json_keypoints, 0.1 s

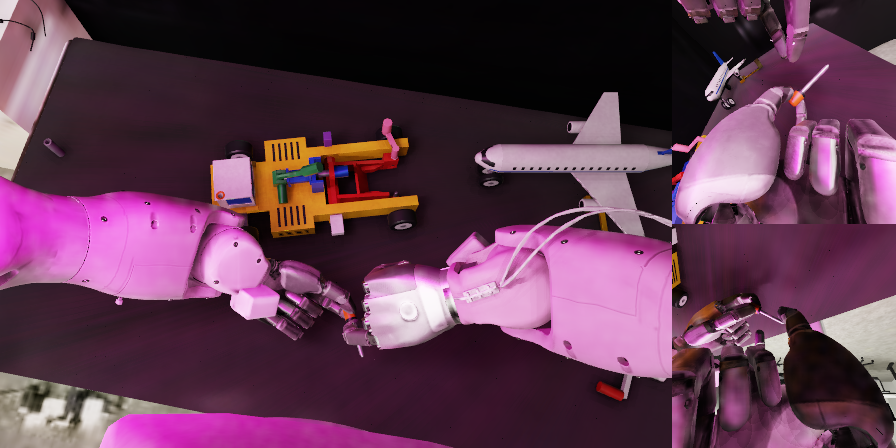R 306 -39 124, 9 24 -97, 16 -96 -22, 39, tips -50 -72 200, -47 -120 199, -26 -78 97, -6 -81 91, 13 -87 80. L 321 -5 74, -26 -97 -2, -31 10 -95, 12, tips -46 88 189, -47 109 191, -28 80 95, -8 83 91, 11 89 80. Camera 220 2 802, 30 5 -95, 16 -99 0
{"right": {"points": [294.4, -67.2, 239.6, 301.0, -10.5, 129.9, 310.6, -67.2, 117.1], "thumb": [-50.3, -72.2, 200.0], "index": [-47.4, -120.3, 199.4], "middle": [-26.1, -78.4, 96.9], "ring": [-6.4, -81.1, 91.3], "little": [12.7, -87.2, 79.9]}, "left": {"points": [351.6, 110.5, 76.2, 315.6, -3.8, 59.1, 325.6, -7.0, 89.6], "thumb": [-46.0, 87.8, 189.2], "index": [-47.1, 109.4, 190.7], "middle": [-27.9, 80.4, 94.6], "ring": [-8.5, 82.7, 90.8], "little": [10.7, 88.9, 80.4]}}

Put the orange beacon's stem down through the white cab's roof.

{"right": {"points": [293.6, -110.4, 239.3, 308.9, -56.9, 128.6, 303.7, -117.2, 116.0], "thumb": [-50.3, -72.3, 200.0], "index": [-47.4, -120.2, 199.3]}, "left": {"points": [363.8, 125.0, 99.2, 328.2, 11.6, 80.0, 332.7, 8.7, 99.2], "thumb": [-46.1, 87.6, 189.3], "middle": [-27.8, 80.4, 94.7], "ring": [-8.5, 82.8, 90.6]}}
